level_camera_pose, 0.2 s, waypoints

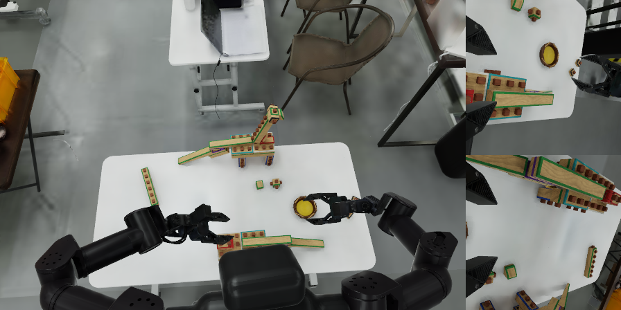R 273 1289 401, -75 64 13, -11 -32 94, 68. L -31 1227 311, 76 65 11, 21 -8 -98, 62. Camera 1464, -1 89 45, 100 1 0
R568822350425564513489468594068 L492807328576565511521492402062

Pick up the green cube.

R566826353426563522505472596068 L491809329584553514524488404063
